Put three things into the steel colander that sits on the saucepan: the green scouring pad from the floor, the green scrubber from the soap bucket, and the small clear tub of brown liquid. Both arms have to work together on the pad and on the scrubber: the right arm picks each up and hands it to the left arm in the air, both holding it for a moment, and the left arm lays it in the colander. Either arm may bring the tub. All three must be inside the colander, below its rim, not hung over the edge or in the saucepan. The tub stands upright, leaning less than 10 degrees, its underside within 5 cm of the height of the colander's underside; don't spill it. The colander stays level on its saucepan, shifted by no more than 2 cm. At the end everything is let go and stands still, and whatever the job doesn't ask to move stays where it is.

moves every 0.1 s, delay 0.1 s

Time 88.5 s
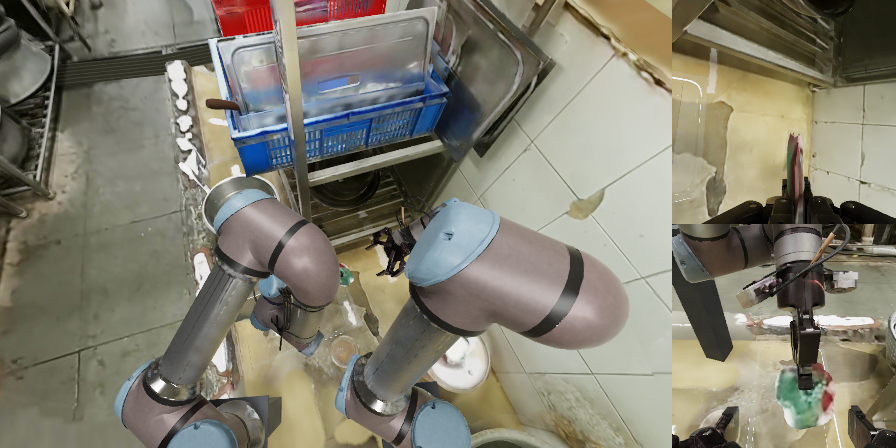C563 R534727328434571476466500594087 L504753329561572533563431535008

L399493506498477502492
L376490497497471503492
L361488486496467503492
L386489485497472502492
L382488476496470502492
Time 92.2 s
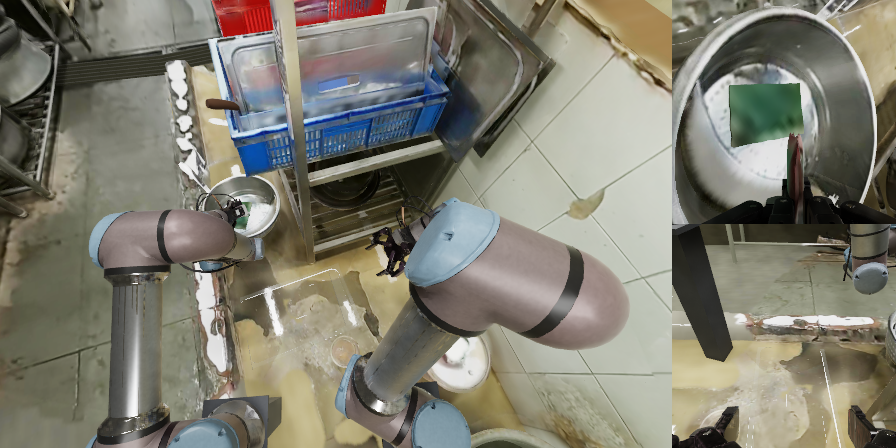C563 R534727328434571476466500594087 L400781407508581558510442581008

L448494565499490501492
L457493551499492501492
L468494537499494500492
L480495523500496500492
L488497513
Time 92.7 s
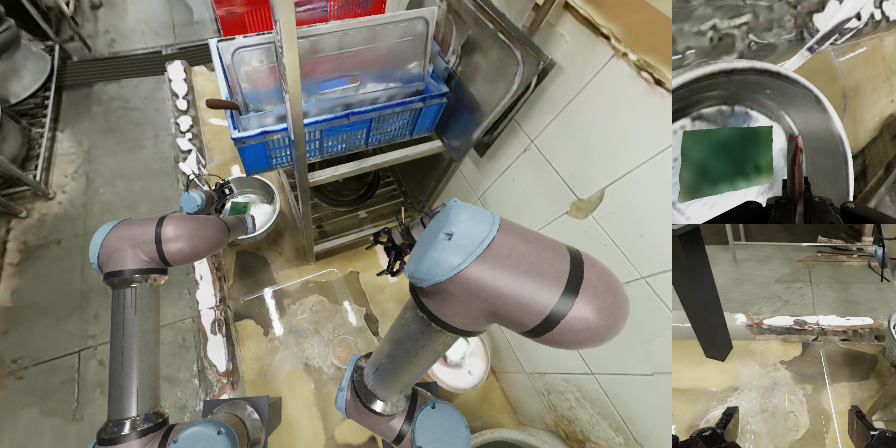C563 R534727328434571476466500594087 L387780423503582557504443582008

L494498507
L497499504
L499499502
hold
hold
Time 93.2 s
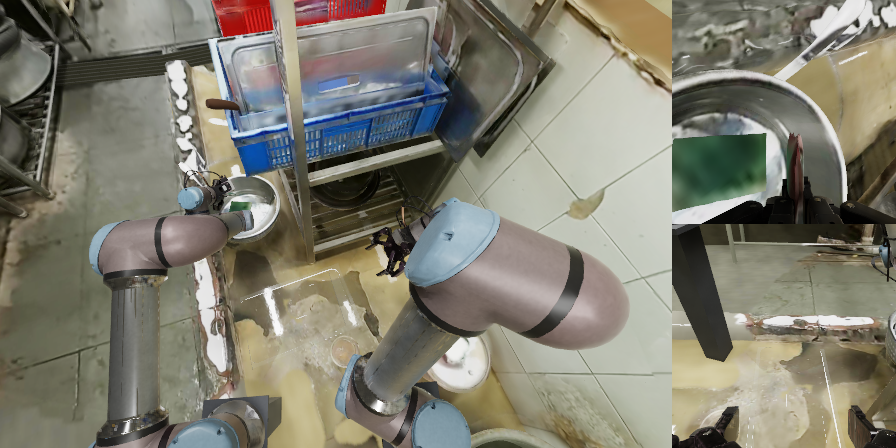C563 R534727328434571476466500594087 L385779425502582557503442582008

hold
L500506501
L500512502
L500517503
L501521504
L501523504
L501524504
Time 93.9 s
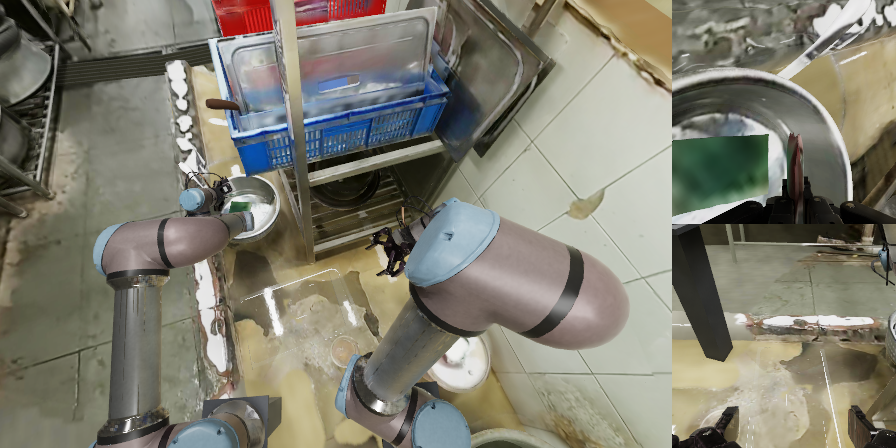C563 R534727328434571476466500594087 L385784425502582557503443582008

L501523504
L501522504
L501523504
L501523504
L502524504
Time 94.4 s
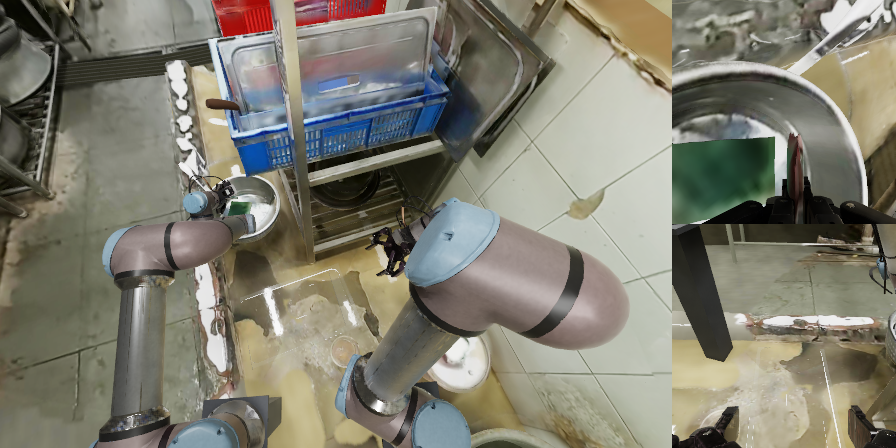C563 R534727328434571476466500594087 L385791426502582557503443582008

L502523504
L502523504
L502521504
L502518503
L502516503
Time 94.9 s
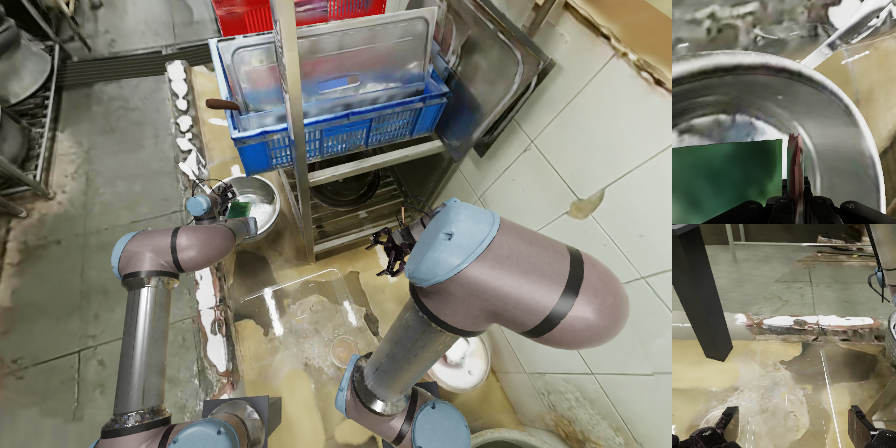C563 R534727328434571476466500594087 L385798428502582557503442582008

L502515503
L502514503
L501513503
L501512503
L501511502
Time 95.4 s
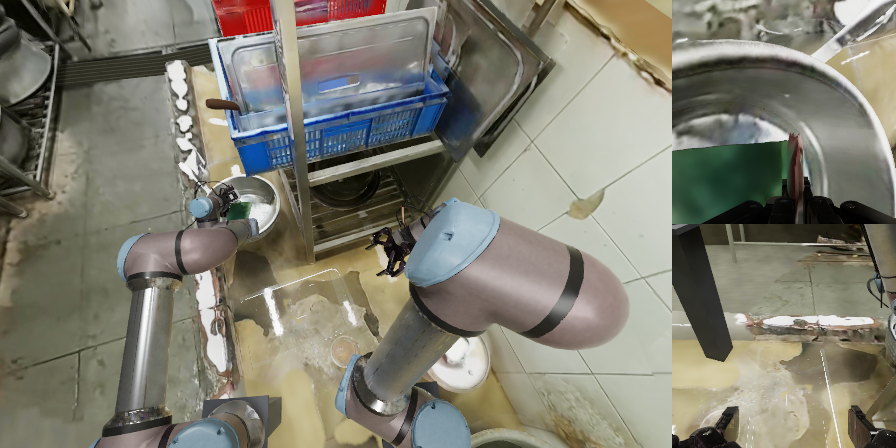C563 R534727328434571476466500594087 L385802428502582557503442582008

L502510502
L502508502
L502507502
L502506502
L502506502
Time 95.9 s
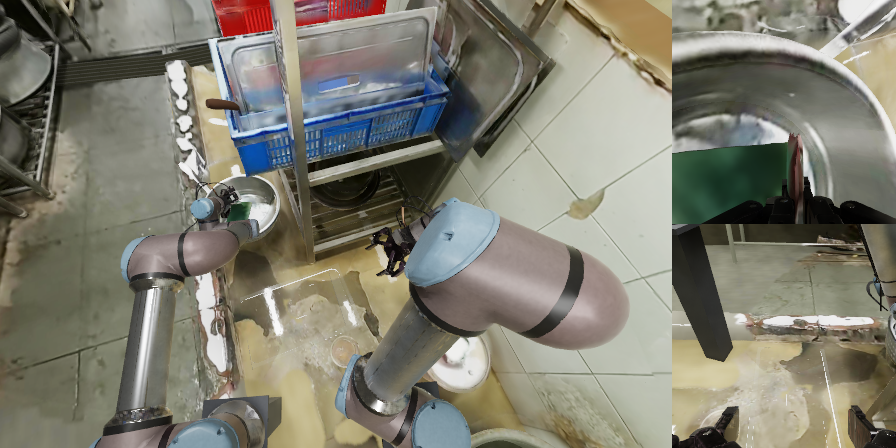C563 R534727328434571476466500594087 L385804429502582557503442582008

L501506501
L501505501
L501505501
L501504501
L501504501
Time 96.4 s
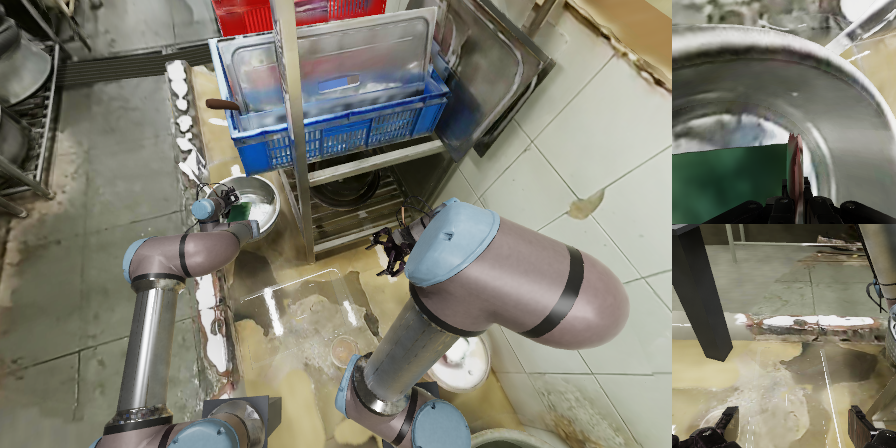C563 R534727328434571476466500594087 L385806429502582557503442582008

L502504501
L502504501
L502504502
L502504502
L502504502
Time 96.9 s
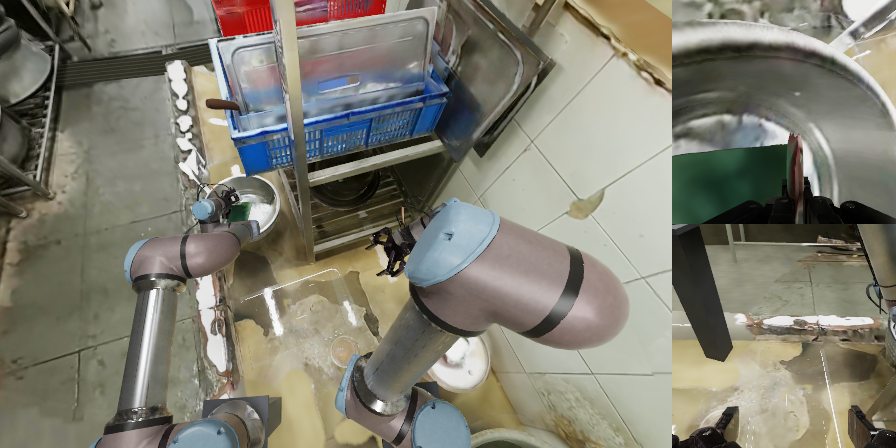C563 R534727328434571476466500594087 L385807429502582557503442582008

L501505501
L501504501
L501503501
L501502501
L501501501
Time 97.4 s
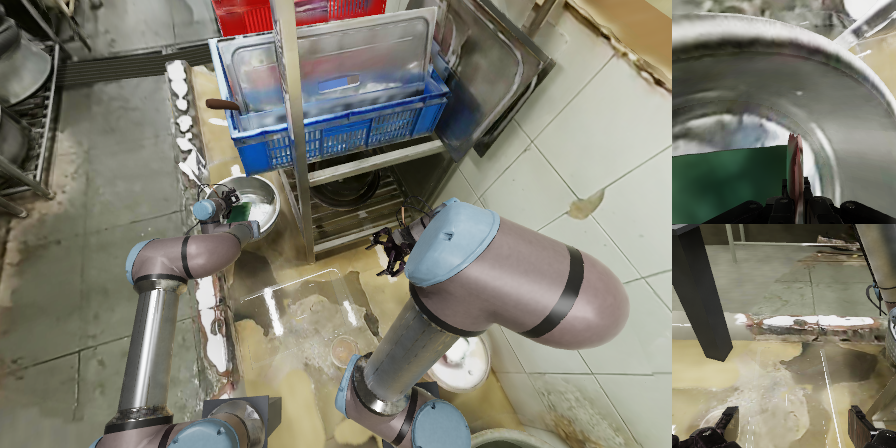C563 R534727328434571476466500594087 L385808430502582557503442582008

hold
hold
hold
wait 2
L501500500500500500514
L501500500500500500511
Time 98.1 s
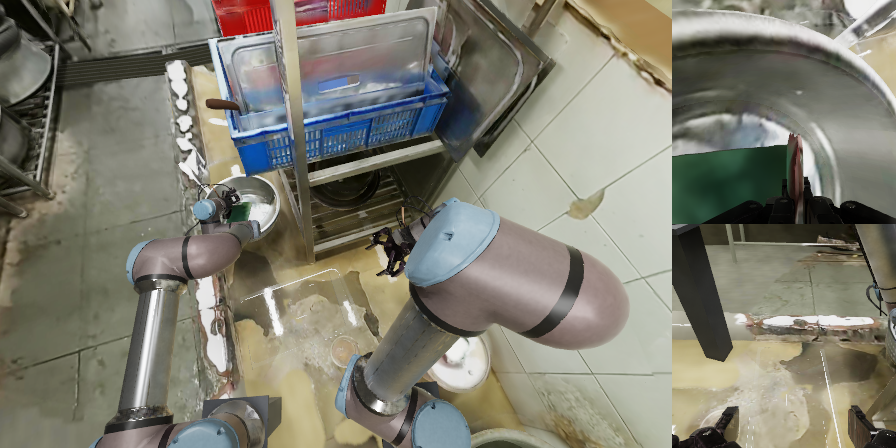C563 R534727328434571476466500594087 L386808430502582557503443582008

L501500499500500500511
L500500499500500500511
L500500499500500500507
hold
hold
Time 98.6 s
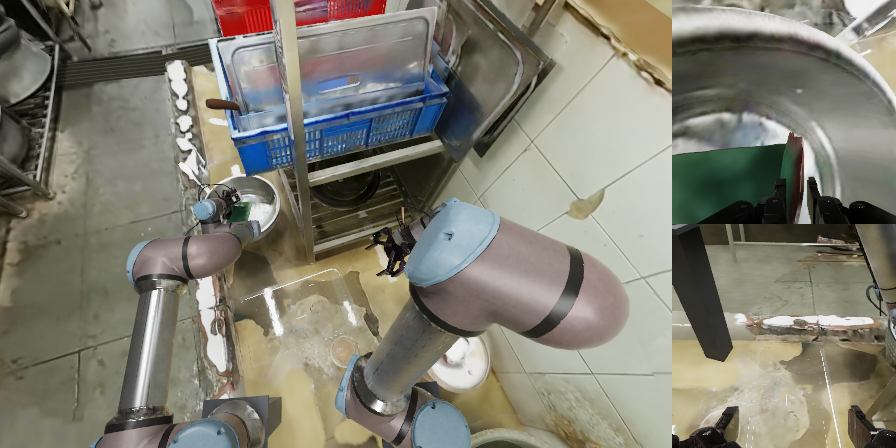C563 R534727328434571476466500594087 L386809430502582557503443582019

hold
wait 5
L499501501493500500521
L499503501485500501521
L499507496480500501521
L500509492477500501521
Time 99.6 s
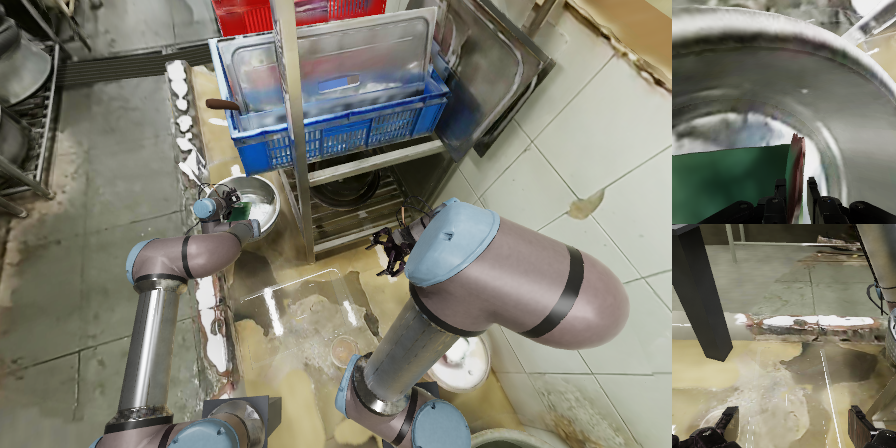C563 R534727328434571476466500594087 L386810429502586551503449586027

L500511488478500501512
L500508484482500501500
L500505481486500501500
L500502479490500501500
L499501477492500500500
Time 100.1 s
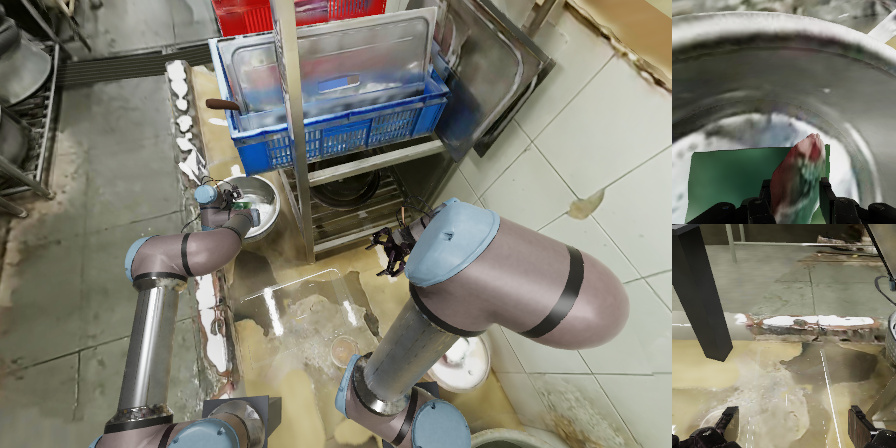C563 R534727328434571476466500594087 L385812425501594534503466594040

L499485475494500500500
L499469474496500500500
L499448478499500500504
L498433481
L499423485503500500506
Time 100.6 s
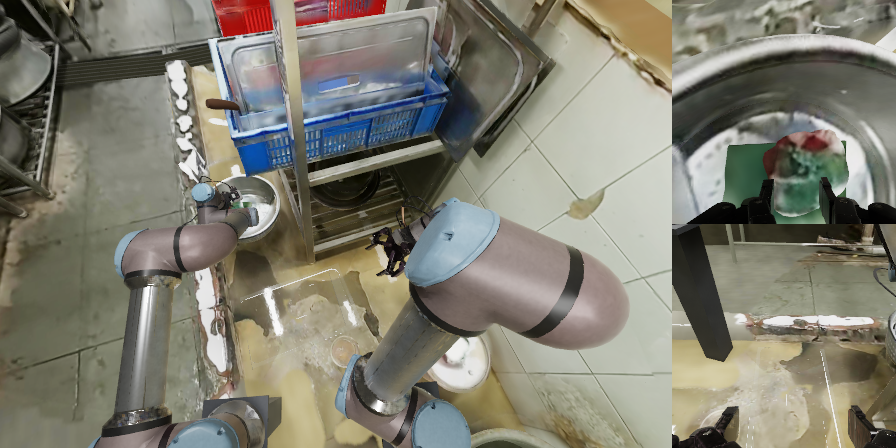C563 R534727328434571476466500594087 L385804418501596529503471596040

L499418487504500500506
L499415488504500500507
L499414488504500500505
L499434491503500500500
L499455493
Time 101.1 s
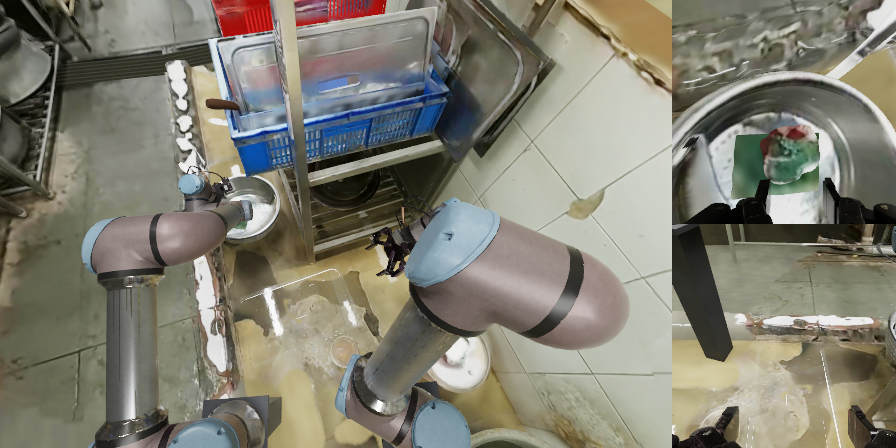C563 R534727328434571476466500594087 L385779414501594533503467594047

L499475496
L499488498
L499494499
L499497500
hold
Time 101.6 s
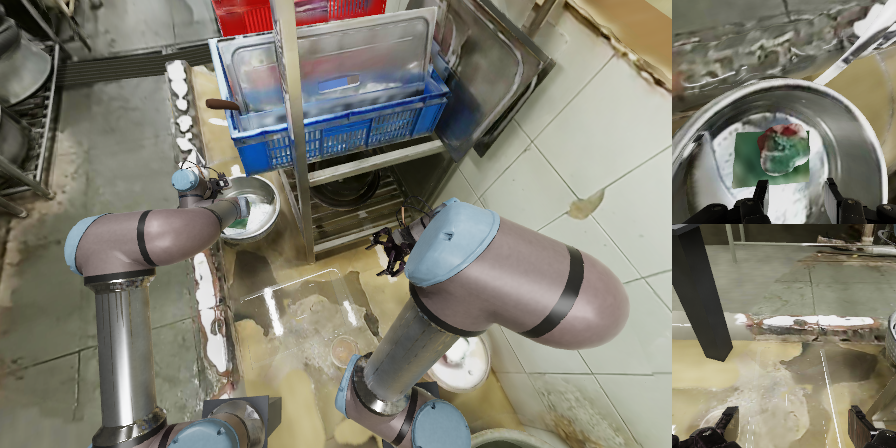C563 R534727328434571476466500594087 L385773413501594534503466594048

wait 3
R505497499502499499500
R520490497507496496500
R542479494515492491500
R567465488523487485500
R590454479528482478500
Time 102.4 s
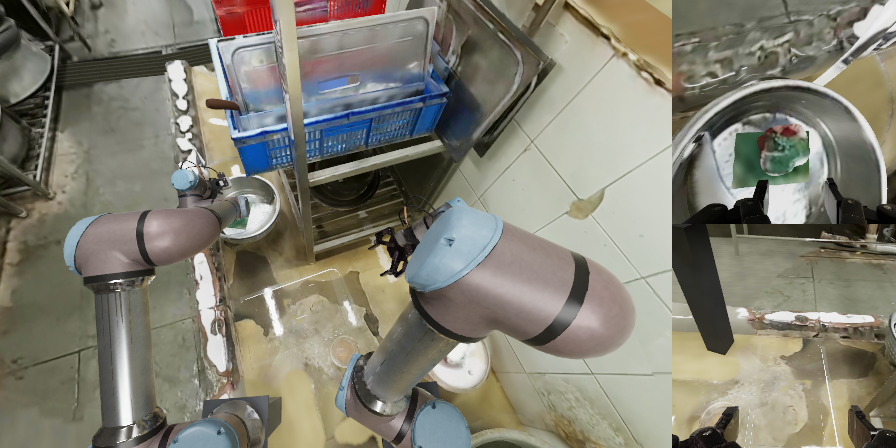C563 R540724327438575479462495592087 L385773413501594534503466594048

R607445469531478471500
R587455472524482476500
R592451463522480472500
R593449455519479469500
R596445446517478466500
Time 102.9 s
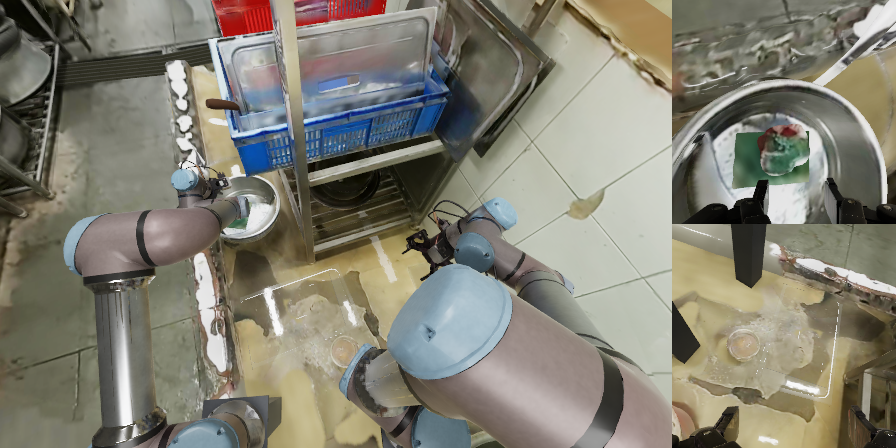C563 R568709318463593492441483579087 L385773413501594534503466594048

R592445441513479465500
R579451443509482468500
R559462453505487475500
R538475468503492483500
R522485480501496490500
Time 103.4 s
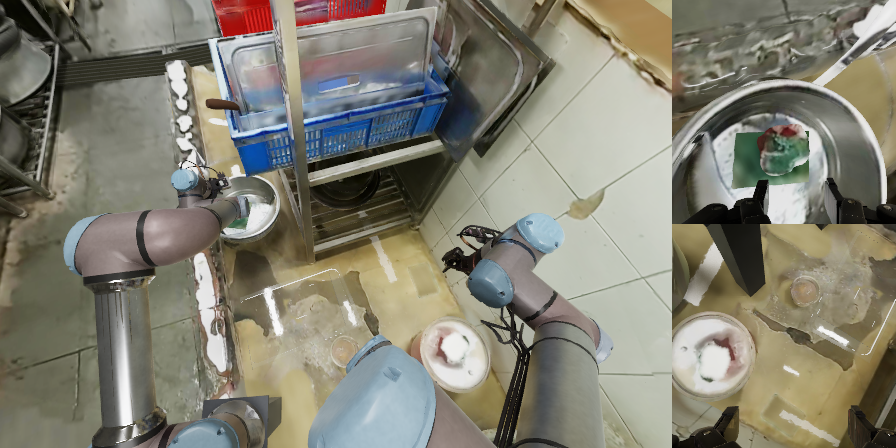C563 R592695303495600499424497564087 L385773413501594534503466594048

R511492490501498495500
R505496495
R503498497
R501499498
hold
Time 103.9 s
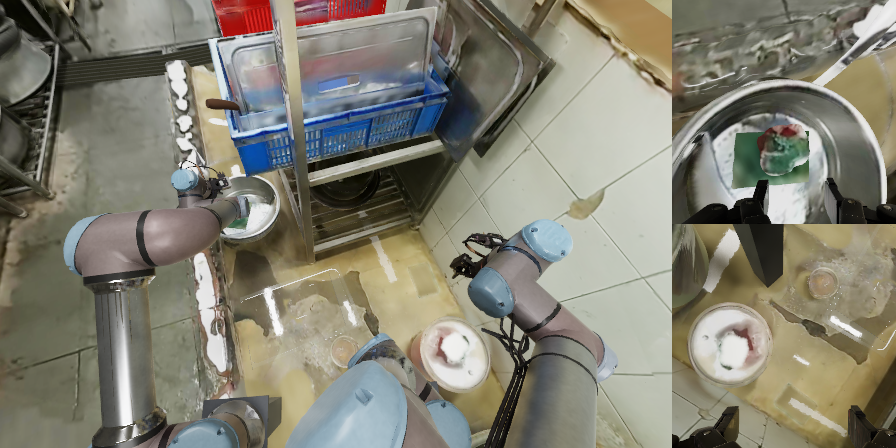C563 R595693301499600500422499563087 L385773413501594534503466594048

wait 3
L505501498
L517502493499498499500
L536505484497495497500
L558507472495492496500
L578508458493489495500
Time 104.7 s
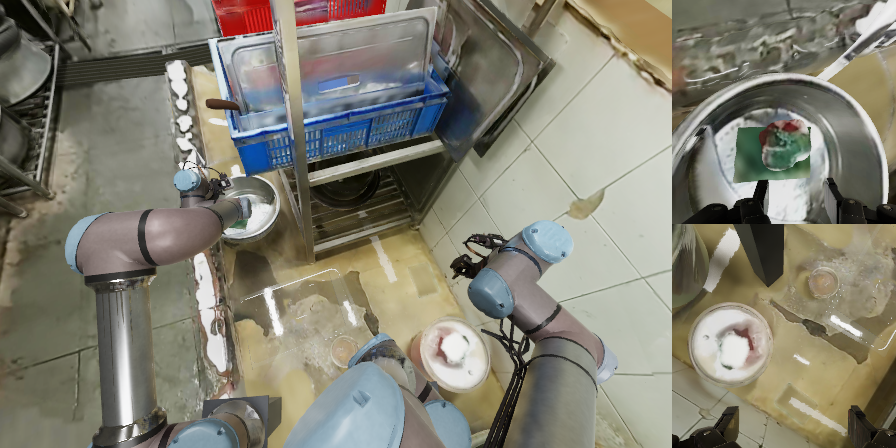C563 R595693300500600500422499563087 L390774411502595533501467595048

L596509443491486495500
L608508427489484495500
L585506439491487496500
L588505426490485497500
L588503412489484498500
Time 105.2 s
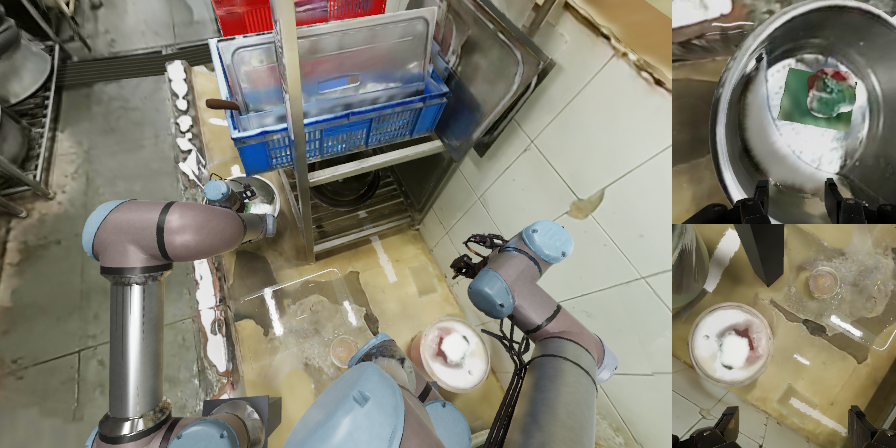C563 R595693300500600500422500563087 L418776394503597524486477596048

L569501427491487498500
L571499411491485499500
L569496399491483501500
L568493382490481502500
L551493404492484502500
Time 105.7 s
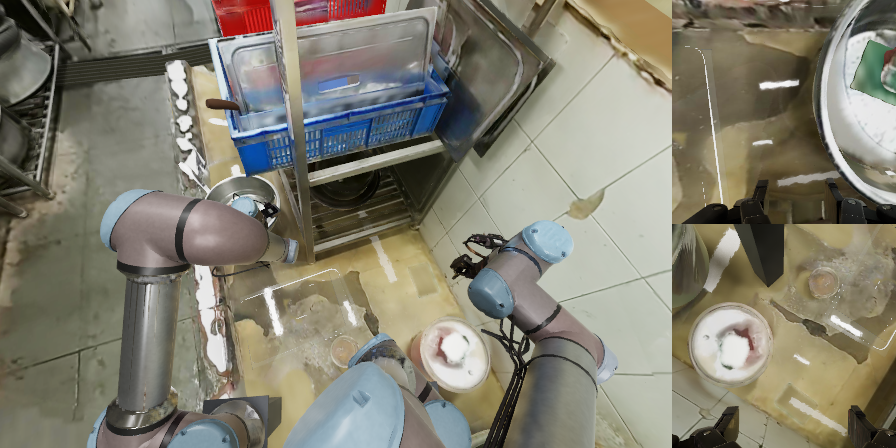C563 R595693300500600500422500563087 L441776368501599514470486594048

L543490398492484503500
L534487397493484504500
L527485392494484505500
L520483394494484506500
L512483403495485506500
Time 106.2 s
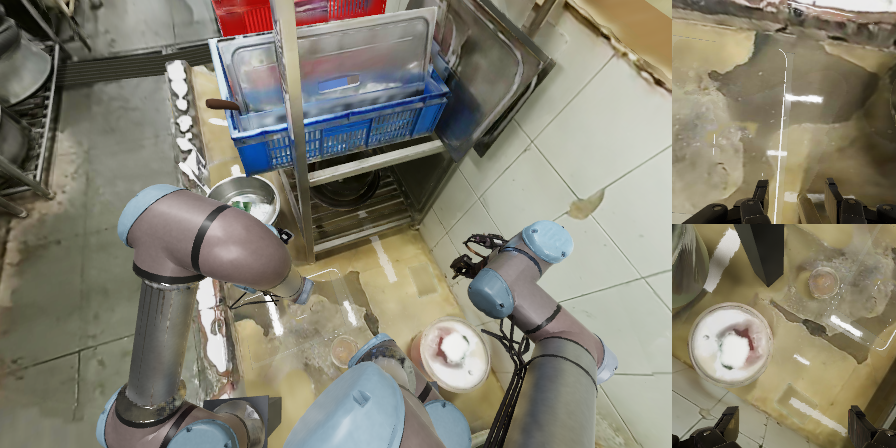C563 R595693300500600500422500563087 L453772336495600506454492589048

L506485419497488506500
L502488440498491505500
L500492461499494503500
L499495478499497502500
L499498488
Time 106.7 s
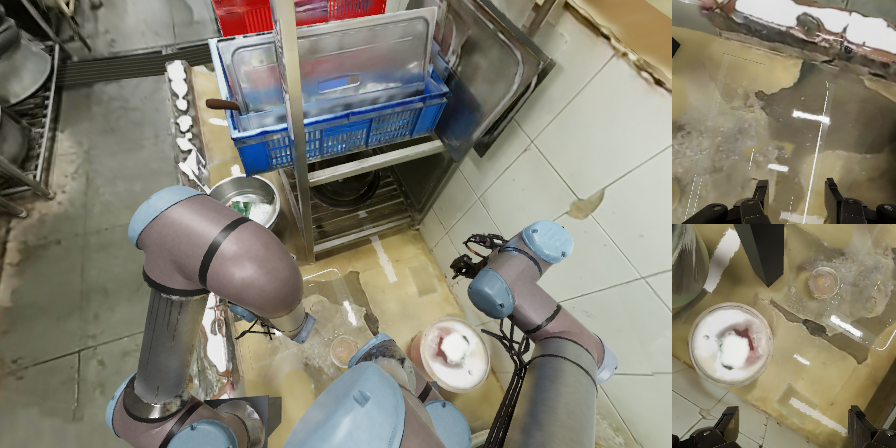C563 R595693300500600500422500563087 L455768316490599503446492584048

L499499494
L499500497
L499500498
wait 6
L502501499500499500500
L506505499500497499500
